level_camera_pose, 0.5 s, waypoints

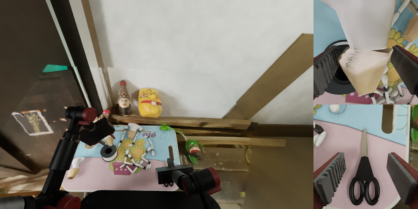R 82 673 298, -8 84 54, 99 0 14, 45. L -245 654 441, 22 95 24, 83 -31 47, 55. Base. Camera 739, 2 65 76, 100 -4 0
R521668325492584554599500514045 L439663360522595524583469547055 B500500500

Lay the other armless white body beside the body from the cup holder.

R520668325492584554599500514046 L431661318529594516592468524014
